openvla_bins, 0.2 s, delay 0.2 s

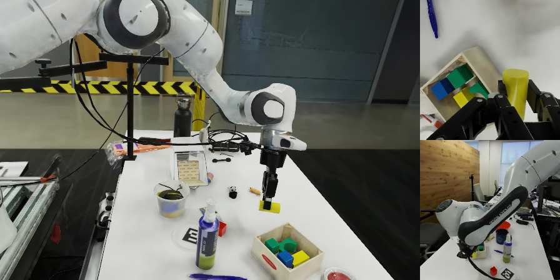R 165 188 848, -14 99 3, 9 -2 100, 29. Camera 607, 9 -91 -41

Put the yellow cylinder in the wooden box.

128 128 128 128 128 128 1
